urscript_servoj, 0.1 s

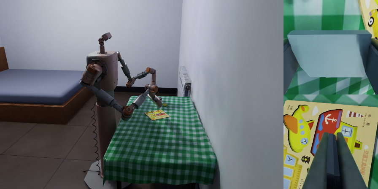R joints 148 -78 -143 -88 54 76 20, 491 -12 108, 34 52 -78, 64 -74 -22, 0. L joints -107 -67 119 -116 -57 93 -47, 422 235 82, 1 -56 -83, 0 -83 56, 47. Camera 513 -1776 863, -10 93 -34, 99 10 0
servoj([2.5891, -1.3664, -2.4891, -1.5290, 0.9462, 1.3198, 0.3572]) # right
rq_move(255) # right
servoj([-1.8717, -1.1620, 2.0755, -2.0266, -0.9986, 1.6202, -0.8277]) # left
rq_move(100) # left

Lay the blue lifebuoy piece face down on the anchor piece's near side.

servoj([2.5995, -1.4275, -2.4537, -1.4757, 0.8822, 1.4494, 0.3805]) # right
servoj([-1.9019, -1.1635, 2.1502, -2.0355, -0.9191, 1.6706, -0.8768]) # left
rq_move(115) # left
